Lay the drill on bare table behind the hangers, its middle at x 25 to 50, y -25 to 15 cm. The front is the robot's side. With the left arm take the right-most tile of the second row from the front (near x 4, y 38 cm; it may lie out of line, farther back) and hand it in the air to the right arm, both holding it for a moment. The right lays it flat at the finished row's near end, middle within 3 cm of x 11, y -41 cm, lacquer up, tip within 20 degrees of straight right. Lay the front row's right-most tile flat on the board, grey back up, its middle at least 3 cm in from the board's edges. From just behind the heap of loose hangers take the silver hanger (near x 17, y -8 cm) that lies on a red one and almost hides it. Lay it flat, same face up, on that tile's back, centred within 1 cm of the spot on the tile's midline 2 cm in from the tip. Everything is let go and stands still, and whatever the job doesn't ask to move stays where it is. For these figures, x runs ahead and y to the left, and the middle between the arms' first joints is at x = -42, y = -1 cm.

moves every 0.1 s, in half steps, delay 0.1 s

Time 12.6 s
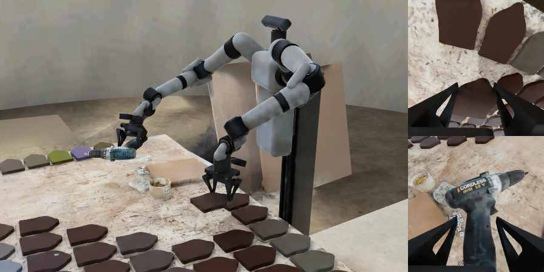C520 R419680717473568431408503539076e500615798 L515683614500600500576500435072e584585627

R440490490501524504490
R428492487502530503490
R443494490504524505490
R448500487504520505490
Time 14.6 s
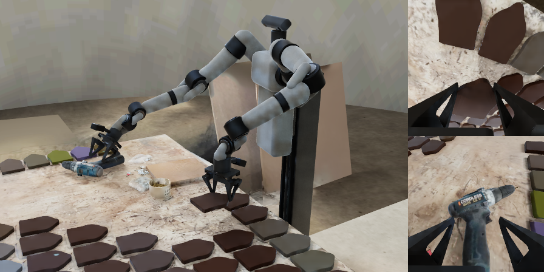C520 R390688710447565445429500570088e493619759 L515683614500600500576500435072e584585627

R513526510505500496500
R509506508
R505490514
R508466527503500500500
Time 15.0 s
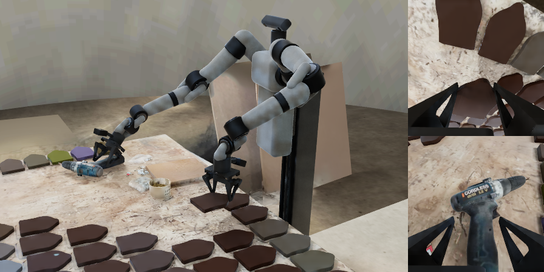C520 R394693710450568446428502569088e494619761 L515683614500600500576500435072e584585627

R511442532504498502500
R513420540510494507500
R516414551516492508500
R518416551522488509500
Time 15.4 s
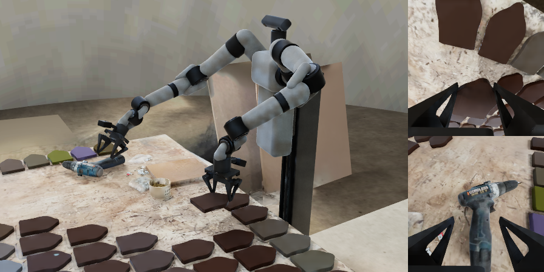C520 R399683714451569446425499566089e494615775 L515683614500600500576500435072e584585627

R518414547524486509500
R514414535526482511500
R512416529526480511500
R512422523526480511500
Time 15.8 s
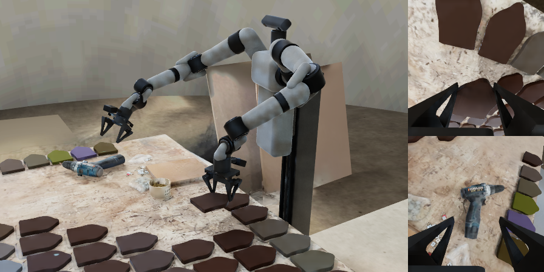C520 R403668721453574452418485556089e495604787 L515683614500600500576500435072e584585627

R511428522524482509500
R508446517519486506500
R505462514514490505500
R503484508507496502500
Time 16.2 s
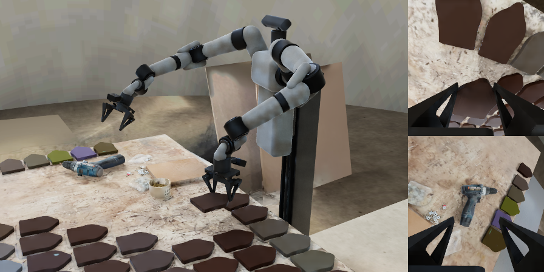C520 R405655724454578458414473542089e496594791 L515683614500600500576500435072e584585627

R504496505
R501500504
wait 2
R508500504502496503500 L495494506502496499490
R515502506505494506500 L491490514503492498490
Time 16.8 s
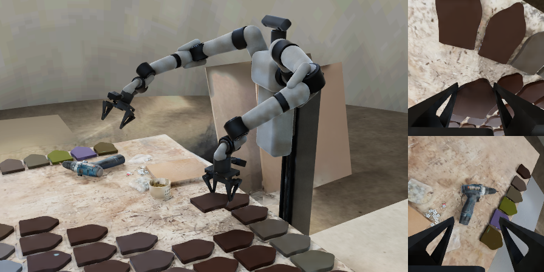C520 R405655724455579458413472541089e496593792 L516683614500600500576500435072e584585627

R526504511510488513500 L476480528508484497490
R532504513512482519500 L464474542510478497490
R542506519513478520496 L454468552514474495490
R542504523514478522500 L454466555514472495490
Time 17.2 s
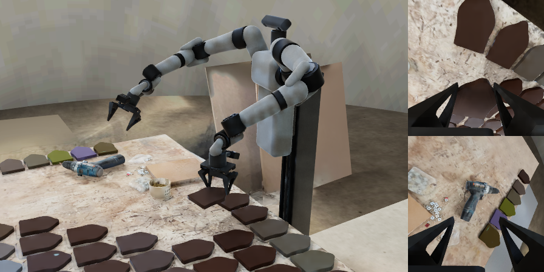C520 R413657726452577458412461528088e499591797 L511678621504600508585501448072e583584628

R529500518510486517500 L466476541510480497490
R528498514510484517500 L468476541510480497490
R536498511513480520500 L465472546512474493490
R531500512510484517500 L467474542512482496490
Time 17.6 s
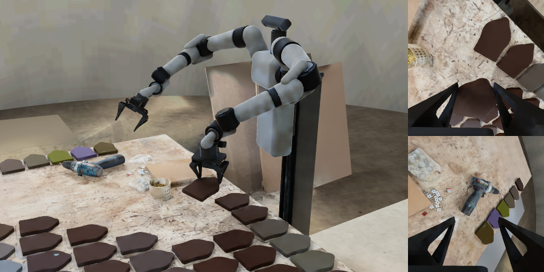C520 R420659729449575459415450515085e503589803 L505673628505599515592502462072e581583628

R531502514510484517494 L464474545510482497490
R538498514511480522494 L462474546512472493490
R536502511509484516500 L467474540510480497490
R532502513509484516500 L466480548512482496490
